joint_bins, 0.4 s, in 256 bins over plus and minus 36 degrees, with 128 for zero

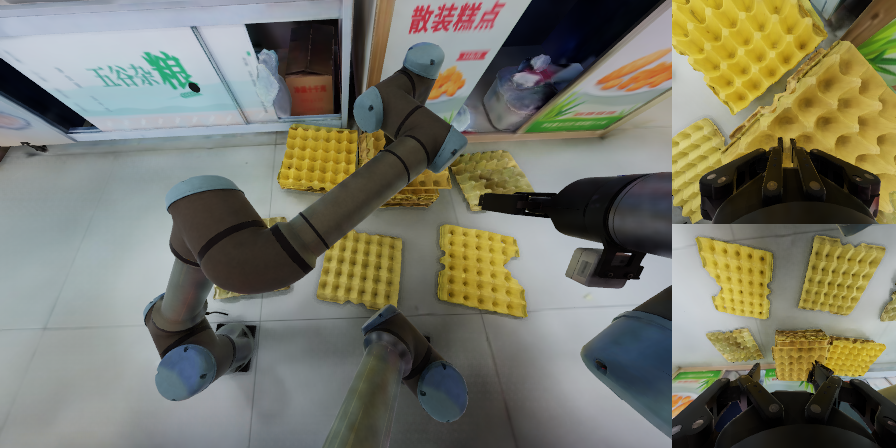R joints 45 -127 110 -96 -70 -40, 378 -364 434, 51 -1 -86, 0 100 -1, 87. L joints 42 -41 38 -87 -90 85, 641 -210 203, 1 -1 -100, 74 -67 1, 13. Camera 206 -63 759, 33 4 -94, 5 -100 -2

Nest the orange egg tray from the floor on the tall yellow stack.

128 128 128 128 128 128 255 128 128 139 117 128 128 0
